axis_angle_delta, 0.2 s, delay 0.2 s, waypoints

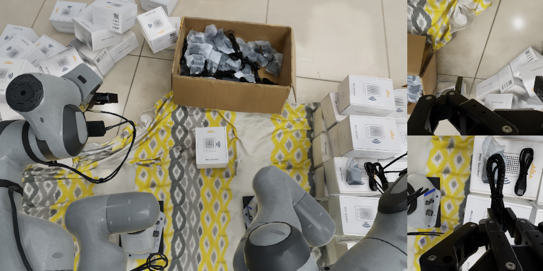R 35 -549 337, 11 15 -98, 4 -99 -15, 18. L 343 310 377, 43 2 -90, 0 100 2, 87. Camera -42 -7 1080, 33 -1 -94, -5 -100 -1

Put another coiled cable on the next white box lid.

right position: -10.1 -2.5 -4.0; rotation: 0.51 0.08 -0.86 4.2; gripper: 0.0
